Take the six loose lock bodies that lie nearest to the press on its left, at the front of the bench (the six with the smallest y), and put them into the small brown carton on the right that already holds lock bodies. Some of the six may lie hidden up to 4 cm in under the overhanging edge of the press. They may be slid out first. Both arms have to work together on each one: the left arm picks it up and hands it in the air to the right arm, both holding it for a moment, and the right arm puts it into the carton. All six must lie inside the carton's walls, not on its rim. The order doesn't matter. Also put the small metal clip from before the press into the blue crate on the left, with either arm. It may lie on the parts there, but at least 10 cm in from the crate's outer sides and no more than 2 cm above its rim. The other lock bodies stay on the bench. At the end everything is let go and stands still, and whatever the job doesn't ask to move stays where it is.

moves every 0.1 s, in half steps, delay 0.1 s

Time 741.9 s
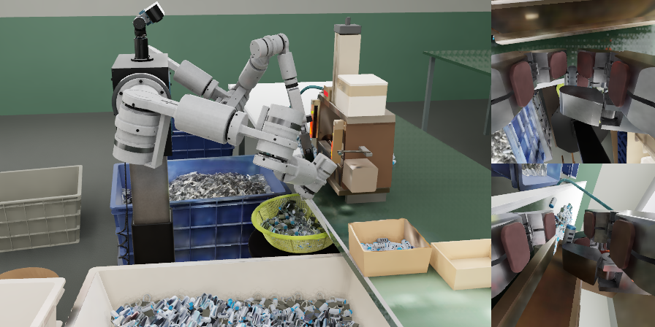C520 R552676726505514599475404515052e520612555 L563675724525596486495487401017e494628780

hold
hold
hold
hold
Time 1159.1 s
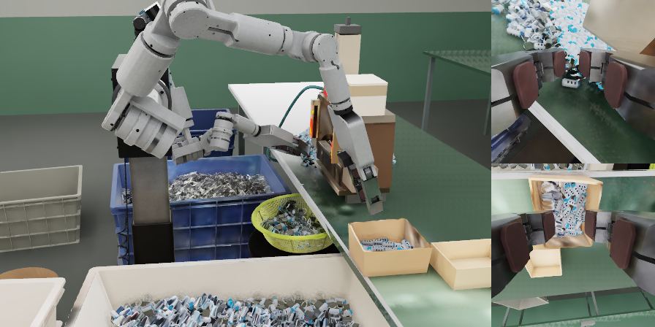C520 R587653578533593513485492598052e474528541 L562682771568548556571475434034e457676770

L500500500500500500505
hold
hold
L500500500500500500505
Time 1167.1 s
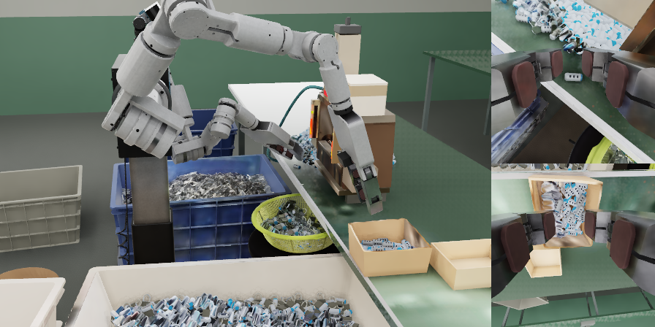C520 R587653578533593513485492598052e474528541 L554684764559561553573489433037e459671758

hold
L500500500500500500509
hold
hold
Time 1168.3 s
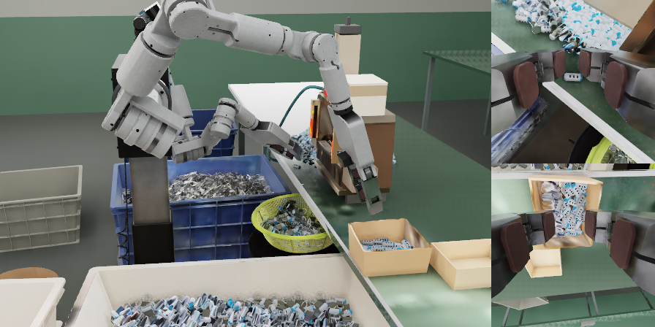C520 R587653578533593513485492598052e474528541 L554684764559561553573489433034e459671758

hold
hold
hold
L500500500500500500507
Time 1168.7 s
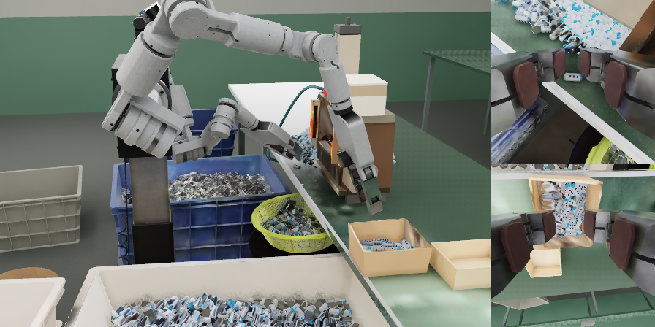C520 R587653578533593513485492598052e474528541 L554684764559561553573489433035e459671758

hold
hold
hold
L500500500500500500508
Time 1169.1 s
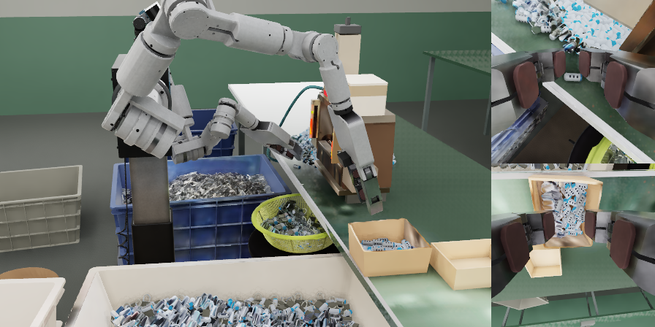C520 R587653578533593513485492598053e474528541 L554684764559561553573489433035e459671758

hold
hold
hold
L500500500500500500508
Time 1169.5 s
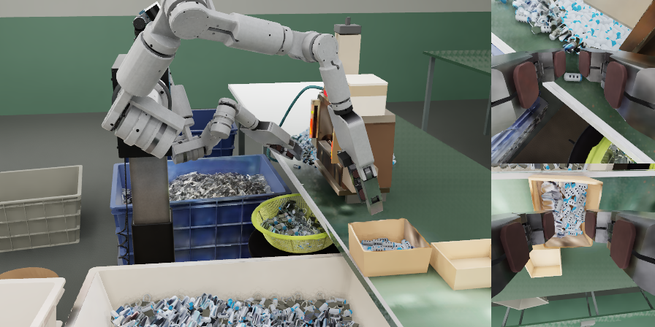C520 R587653578533593513485492598052e474528541 L554684764559561553573489432036e459671758

hold
hold
L500500500500500500506
hold
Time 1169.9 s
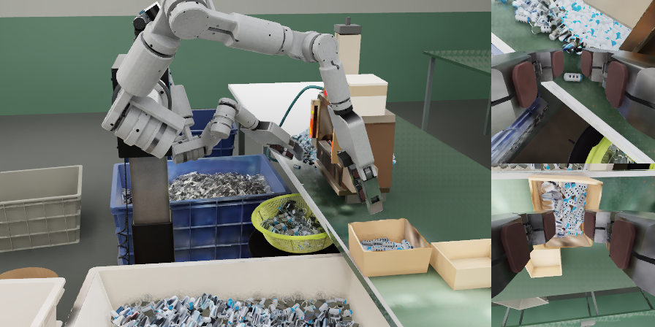C520 R587653578533593513485492598052e474528541 L554684764559561553573489432039e459671758

hold
hold
L500500500500500500507
hold
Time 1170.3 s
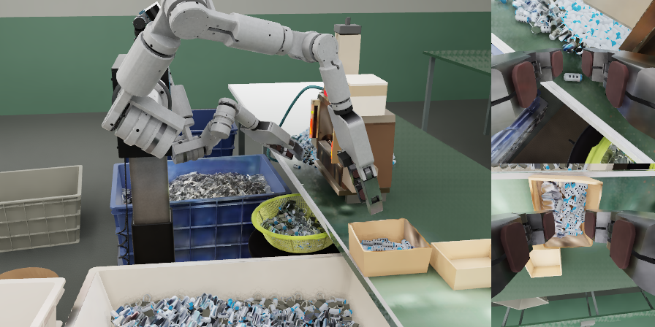C520 R587653578533593513485492598053e474528541 L554684764559561553573489432040e459671758

hold
hold
L500500500500500500508
hold
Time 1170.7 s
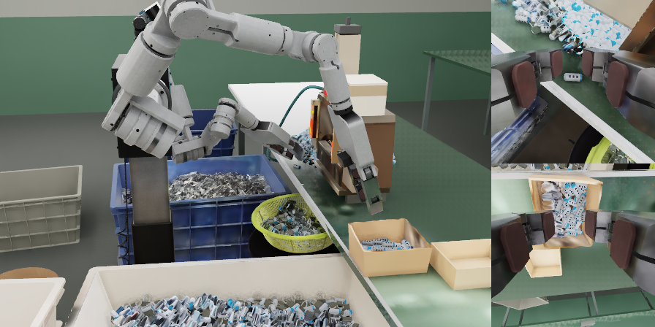C520 R587653578533593513485492598052e474528541 L554684764559561553573489432040e459671758

hold
L500500500500500500507
hold
hold
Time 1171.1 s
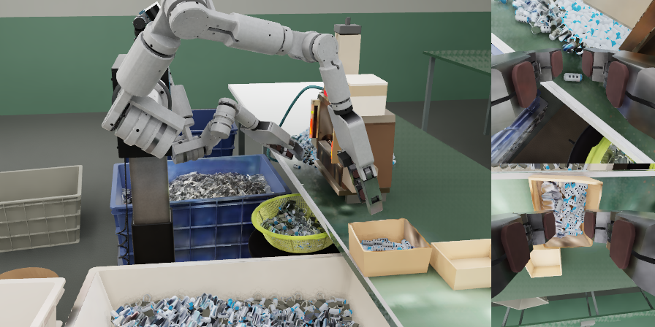C520 R587653578533593513485492598052e474528541 L554684764559561553573489432039e459671758

hold
L500500500500500500506
hold
hold
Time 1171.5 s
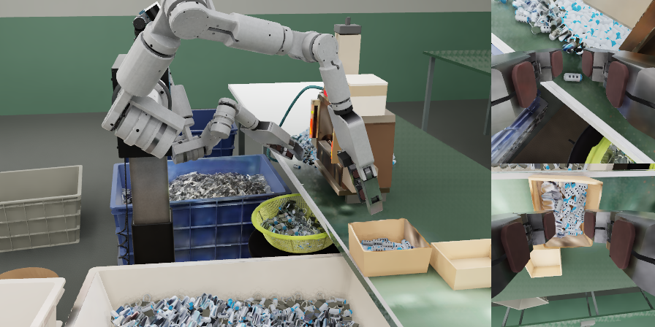C520 R587653578533593513485492598052e474528541 L554684764559561553573489432039e459671758

hold
L500500500500500500508
hold
L502494502500502502500e509496505
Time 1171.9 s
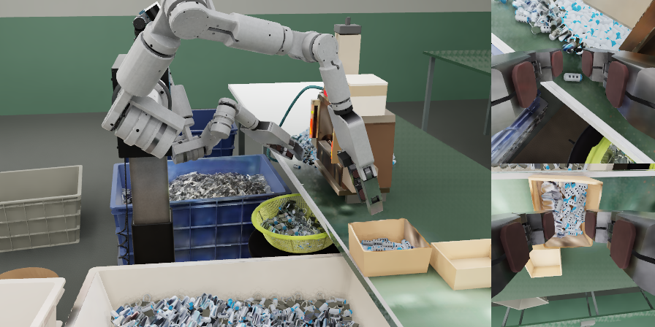C520 R587653578533593513485492598053e474528541 L554684764559561553573489432036e460671758

L506482511499502506505e530482515
L513464520501504510506e557462524
L518442527503508510500e574444535
L517422533502510512500e583430542
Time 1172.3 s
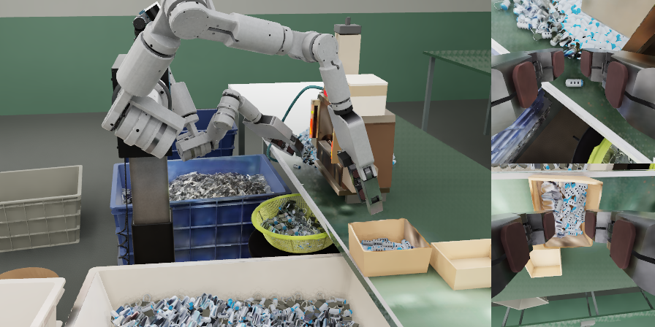C520 R587653578533593513485492598052e474528541 L555679766556564552572494430034e467665761

L513412534504510513507e581420540
L510410532507512509500e569420536
L504424525507510507500e550436530
L502452516504504503500e530456516
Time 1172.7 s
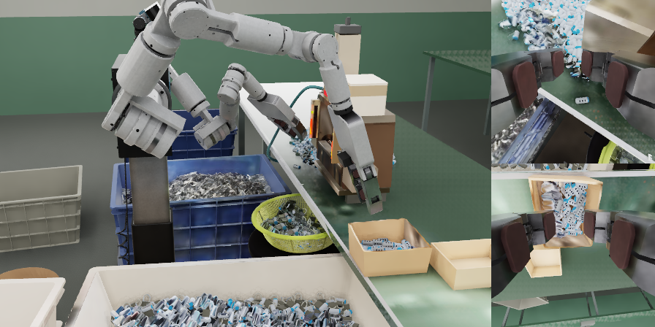C520 R587653578533593513485492598052e474528541 L557663772554568550566503425034e482651768

L503478507502502500506e513482508
L502494502
hold
hold
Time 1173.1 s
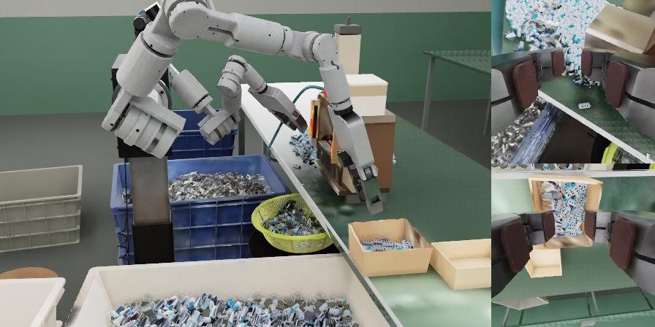C520 R587653578533593513485492598053e474528541 L558657774555567550565504424033e486646770

L500500500500500500508
hold
hold
hold
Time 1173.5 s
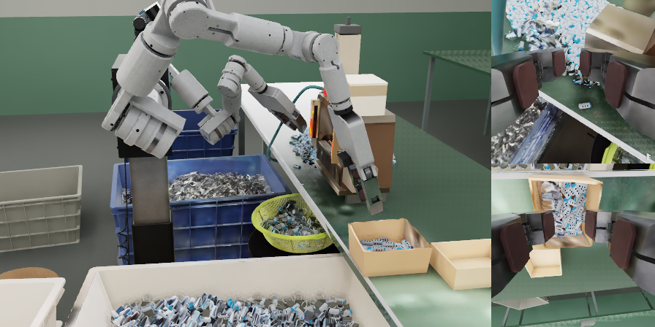C520 R587653578533593513485492598052e474528541 L558657774555567550565504424033e486646770

L500500500500500500507
hold
hold
L500500500500500500505
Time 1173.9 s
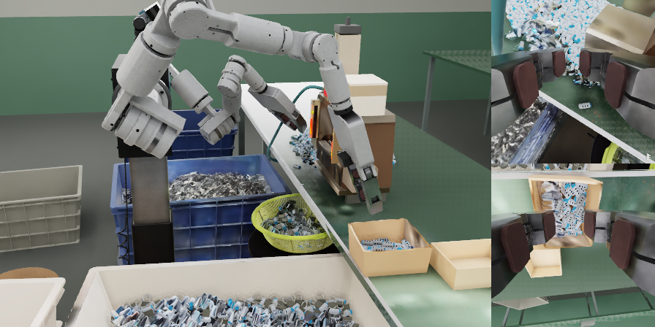C520 R587653578533593513485492598052e474528541 L558657774555567550565504424034e486646770

hold
hold
hold
L500500500500500500506
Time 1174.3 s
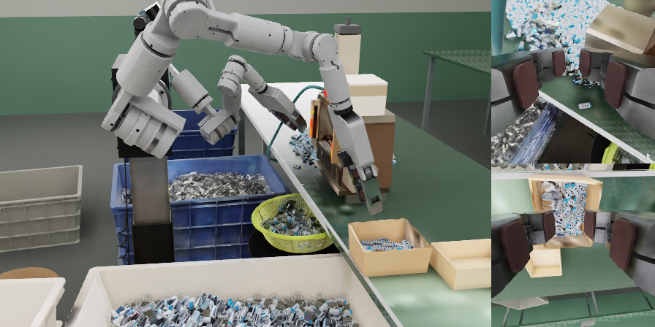C520 R587653578533593513485492598053e474528541 L558657774555567550565504424035e486646770

hold
hold
hold
L500500500500500500506
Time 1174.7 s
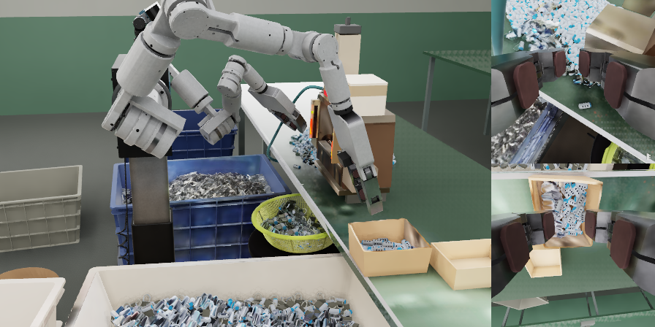C520 R587653578533593513485492598053e474528541 L558657774555567550565504424034e486646770

hold
hold
hold
L500500500500500500507
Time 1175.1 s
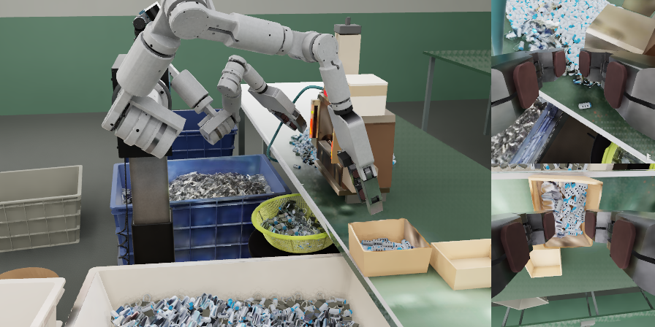C520 R587653578533593513485492598052e474528541 L558657774555567550565504424035e486646770

hold
hold
hold
L500500500500500500509
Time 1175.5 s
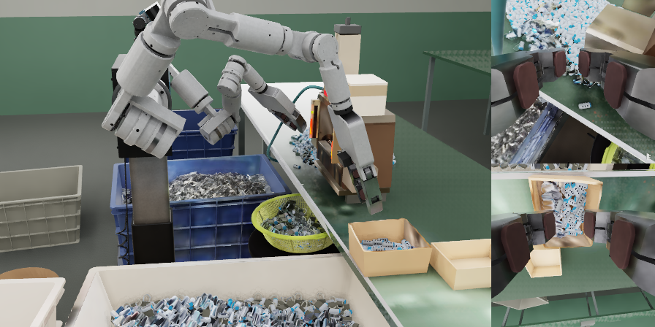C520 R587653578533593513485492598052e474528541 L558657774555567550565504424035e486646770

hold
hold
hold
L500500500500500500508
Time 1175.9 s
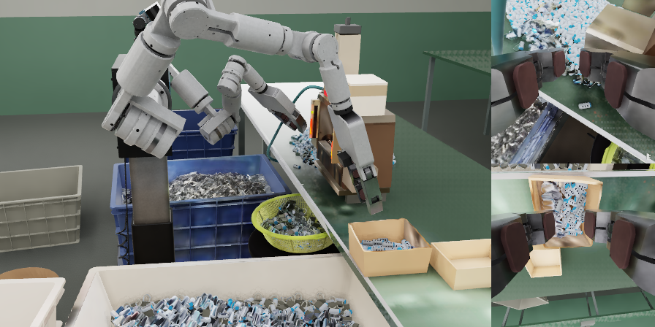C520 R587653578533593513485492598053e474528541 L558657774555567550565504424036e486646770

hold
hold
hold
L500500500500500500505
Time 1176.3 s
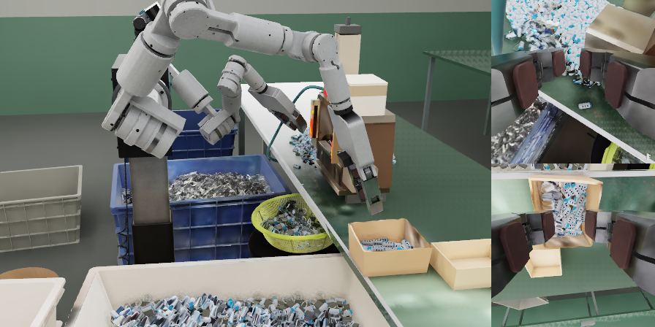C520 R587653578533593513485492598053e474528541 L558657774555567550565504424034e486646770

L500500498500500500506
hold
hold
hold
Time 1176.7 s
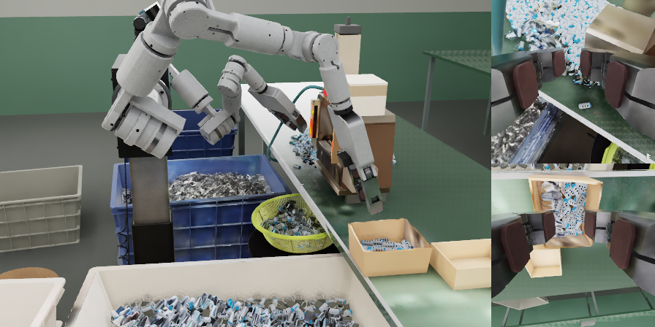C520 R587653578533593513485492598052e474528541 L558657774555567550565504424033e486646770

L500500500500500500507
hold
hold
L502502500500502502506e500500502
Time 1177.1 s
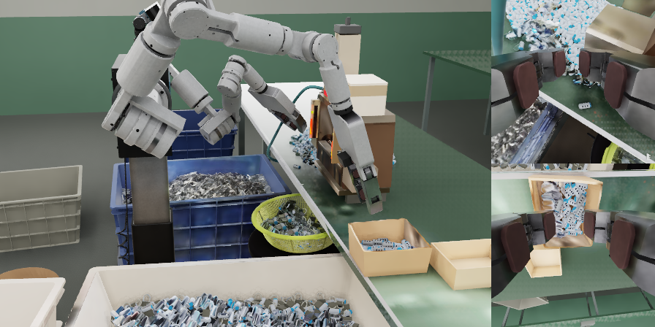C520 R587653578533593513485492598052e474528541 L558657774555567550565504424034e486646771

L504512501501508508500e501500506
L506526503504514517500e502500512
L508536501506522525500e502500516
L508544501506530531508e503500521
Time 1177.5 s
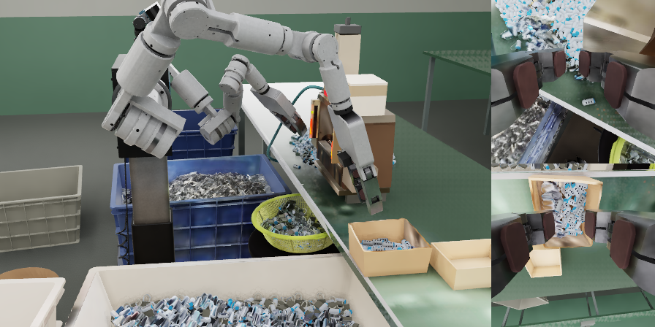C520 R587653578533593513485492598053e474528541 L558662774552572547557512419035e486646772

L508552499503534533500e502500527
L507556495501540535500e502500529
L503554490501544536500e502498529
L502554486497548536508e504496531
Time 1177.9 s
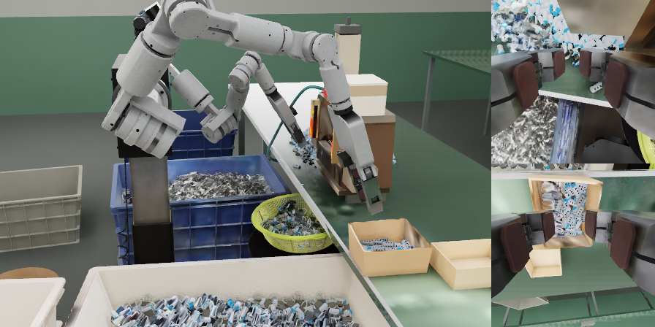C520 R587653578533593513485492598052e474528541 L559674772543583535526526407036e486646777

L501548480493550531500e501500533
L498542475490550527500e499500532
L496534473489550521500e499500532
L496524471488546516500e500500530
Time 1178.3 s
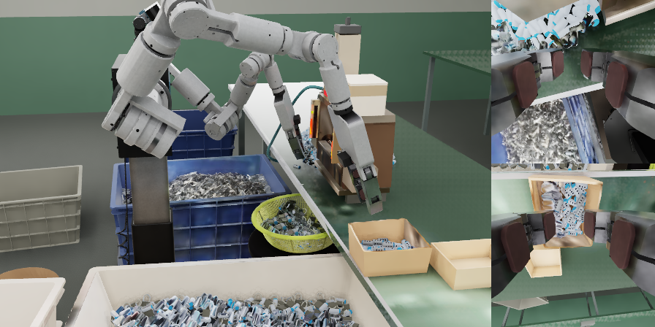C520 R587653578533593513485492598052e474528541 L559684767533593516482522404039e487646784

L494516469488542514500e500496524
L496508471487538508500e499498522
L498504475487530504507e497502518
L499502482492522503500e500500514
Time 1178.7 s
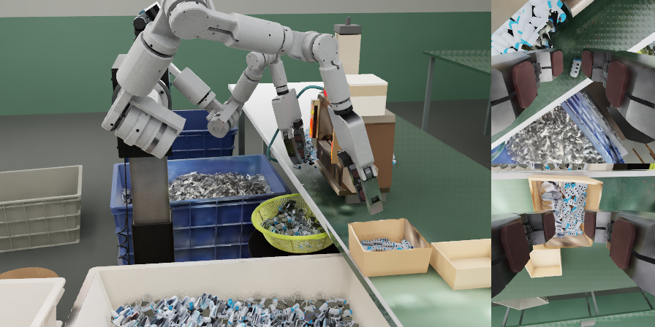C520 R587653578533593513485492598053e474528541 L558687760526596498452511413040e486645789

L497500490496514501500e501498508
Le500498502
L500498500500500500508
L502498500
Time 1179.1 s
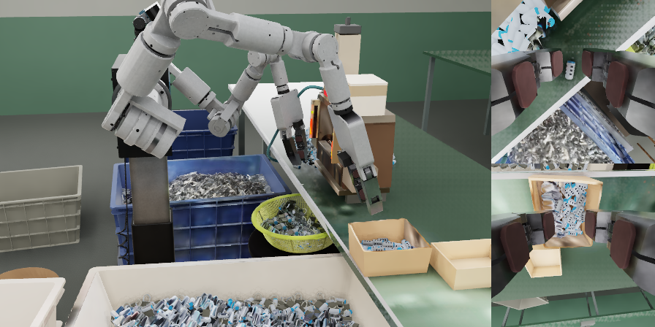C520 R587653578533593513485492598053e474528541 L557687758525596492445508417040e486646790

L502500498
hold
L500500500500500500506
hold
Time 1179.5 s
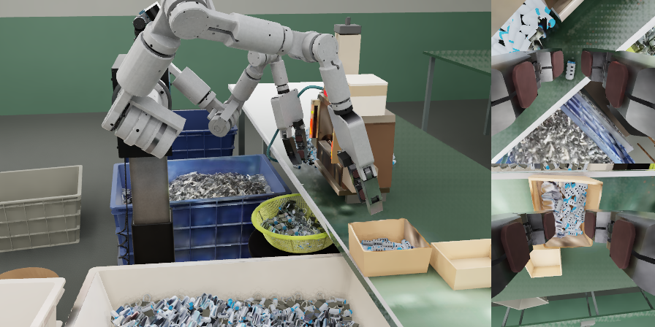C520 R587653578533593513485492598052e474528541 L558687758525596492445508417039e486645790

hold
hold
L500500500500500500507
hold
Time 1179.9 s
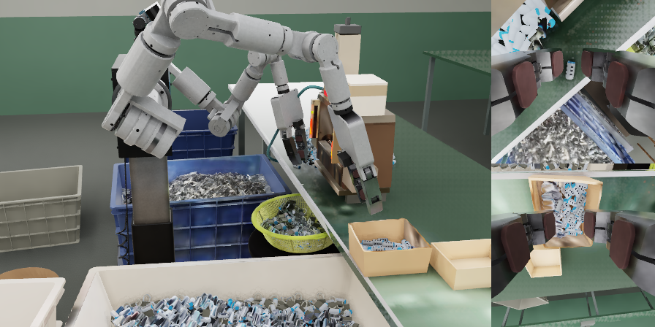C520 R587653578533593513485492598052e474528541 L558687758525596492445508417039e486645790

hold
hold
L500500500500500500508
hold
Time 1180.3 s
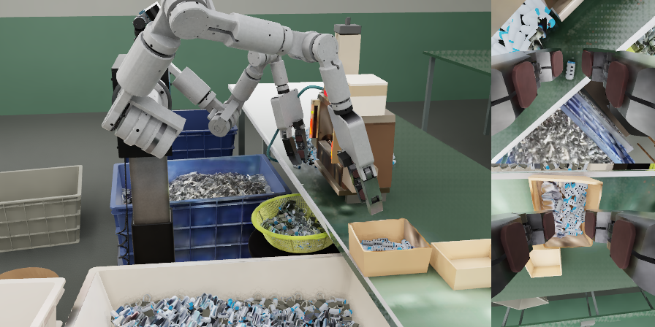C520 R587653578533593513485492598053e474528541 L558687758525596492445508417040e486645790

hold
hold
L500500500500500500507
hold
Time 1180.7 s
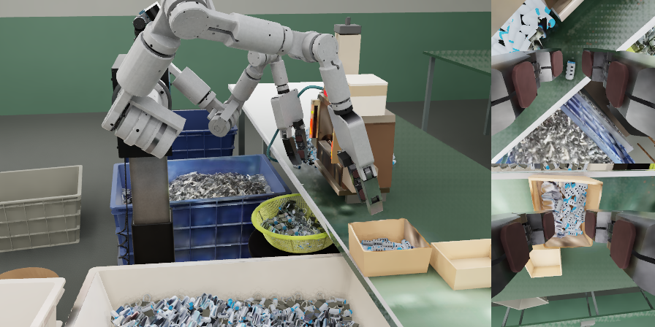C520 R587653578533593513485492598052e474528541 L558687758525596492445508417039e486645790

hold
L500500500500500500507
hold
hold
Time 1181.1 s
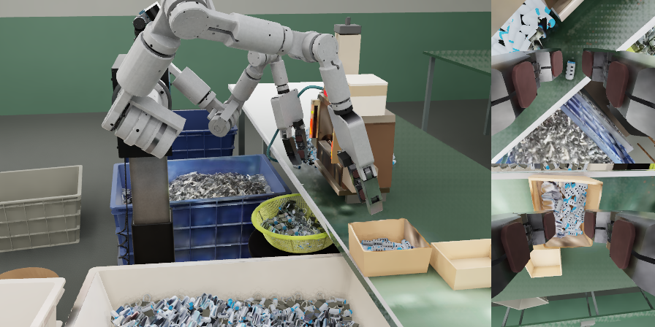C520 R587653578533593513485492598052e474528541 L558687758525596492445508417038e486645790

hold
L500500500500500500507
hold
hold
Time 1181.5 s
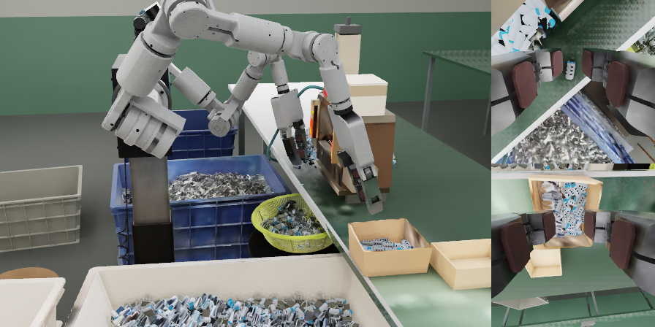C520 R587653578533593513485492598052e474528541 L558687758525596492445508417036e486645790

hold
L500500500500500500506
hold
hold
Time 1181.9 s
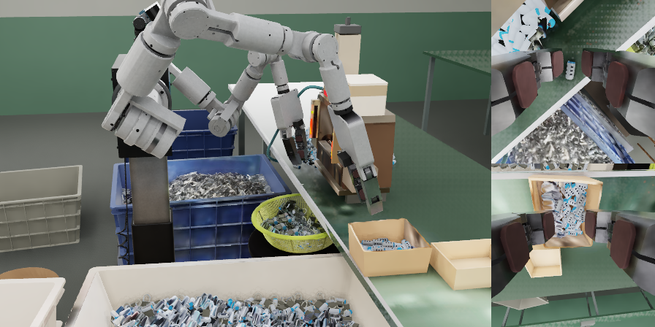C520 R587653578533593513485492598053e474528541 L558687758525596492445508417035e486645790

L500500500500500500506
L500500500500500500505
hold
hold
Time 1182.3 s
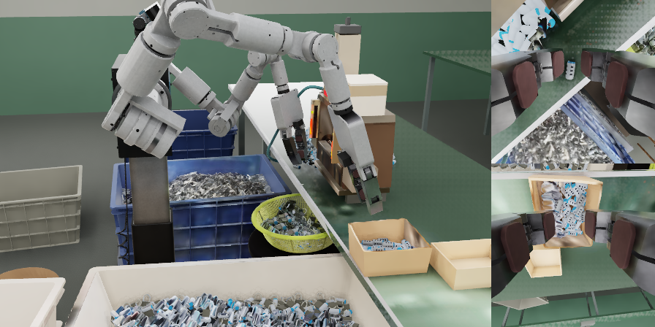C520 R587653578533593513485492598052e474528541 L558687758525596492445508417033e486645790

L500500500500500500508
hold
hold
hold
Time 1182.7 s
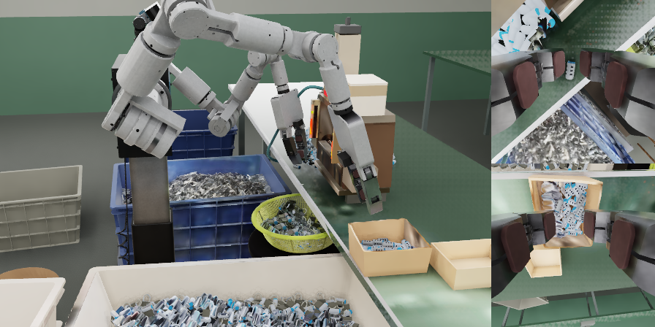C520 R587653578533593513485492598052e474528541 L558687758525596492445508417033e486645790

L500500500500500500508
hold
hold
hold
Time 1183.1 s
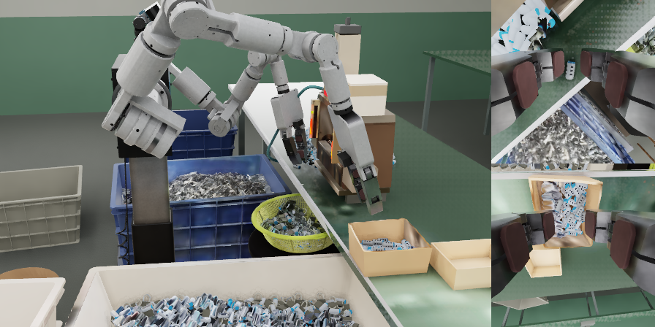C520 R587653578533593513485492598053e474528541 L558687758525596492445508417033e486645790

L500500500500500500508
hold
hold
hold
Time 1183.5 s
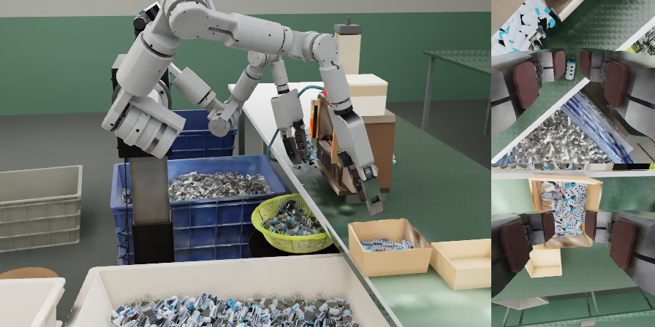C520 R587653578533593513485492598052e474528541 L558687758525596492445508417033e486645790

L500500500500500500506
hold
hold
L500500500500500500508
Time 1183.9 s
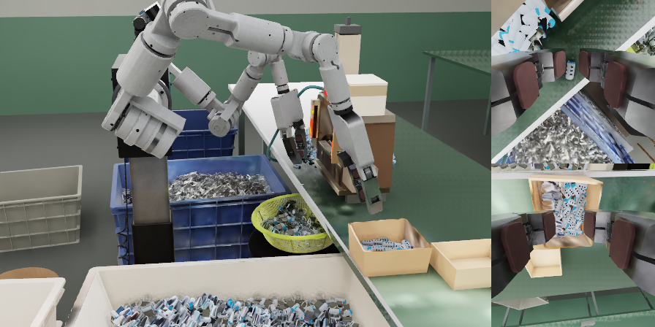C520 R587653578533593513485492598052e474528541 L558687758525596492445508417035e486645790

hold
hold
hold
L500500500500500500508
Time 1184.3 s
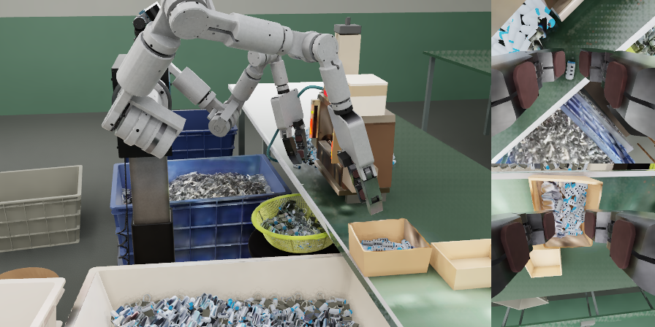C520 R587653578533593513485492598053e474528541 L558687758525596492445508417036e486646790

L500512502
L501524504
L502518502
L500514502500500500505
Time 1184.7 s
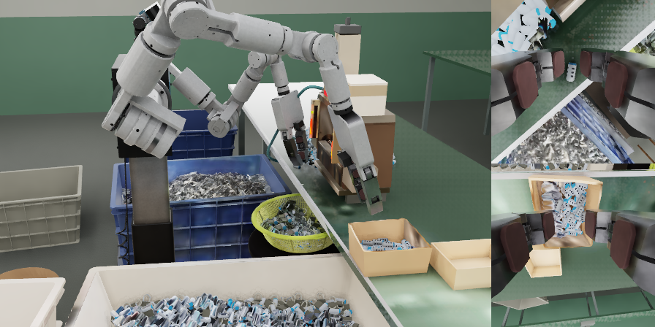C520 R587653578533593513485492598053e474528541 L558689759526596492445508417038e486647791

L502516500e495504520
L502516500e497502522
L500512502
L500508502500500500496
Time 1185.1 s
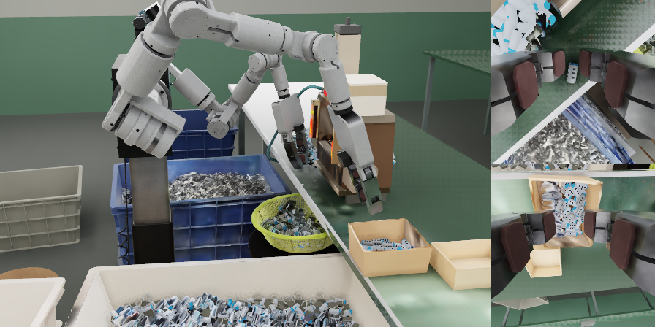C520 R587653578533593513485492598051e474528541 L559692759526596492445508417036e485648794

L500506502500500500491
L500504502500500500489
L500504500500500500493
hold
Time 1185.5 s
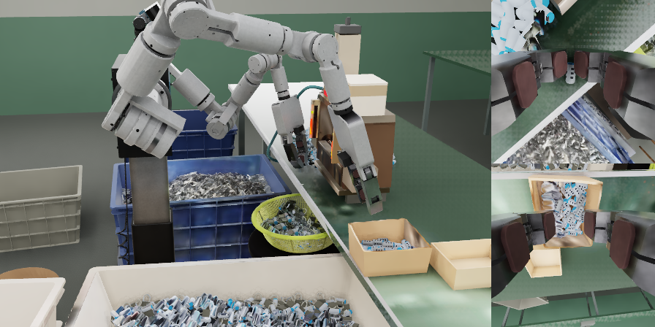C520 R587653578533593513485492598053e474528541 L559693759526596492445508417018e484649794

hold
L500504500
L500506500
L500506500500500502506e500498512
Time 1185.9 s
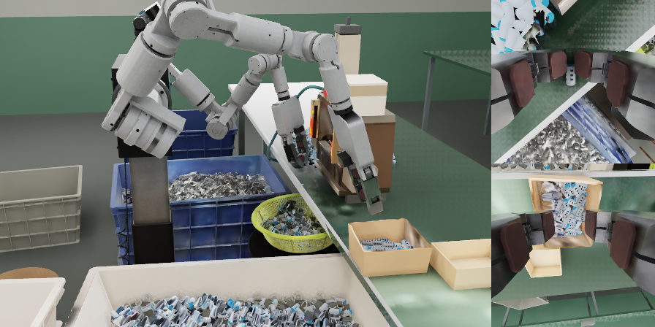C520 R587653578533593513485492598053e474528541 L559694759526596492445508417017e484649795

L500506500e500498514
L500504502
L500504502
L500504500
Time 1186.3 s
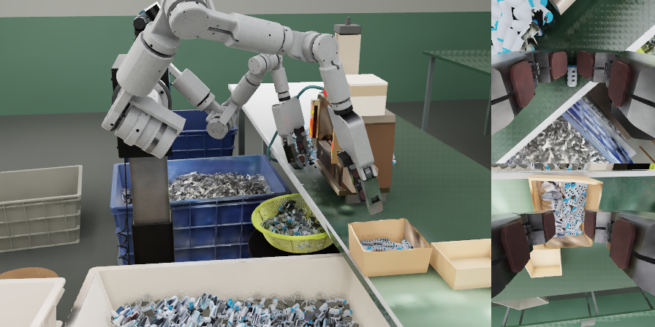C520 R587653578533593513485492598052e474528541 L559694759526596492444508417017e484648796

L500504500
hold
hold
L500494500
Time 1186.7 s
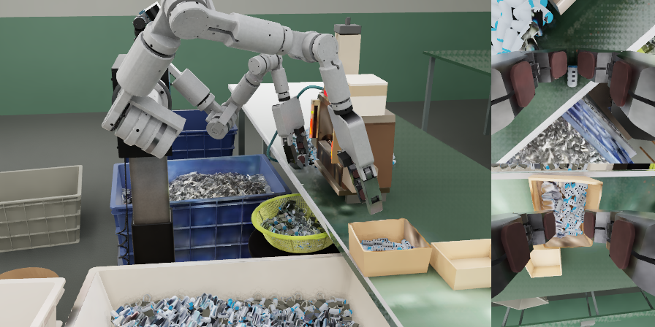C520 R587653578533593513485492598052e474528541 L559695759526596492445508417017e484649796

L498488500
L500478500
L500474500
L498472500
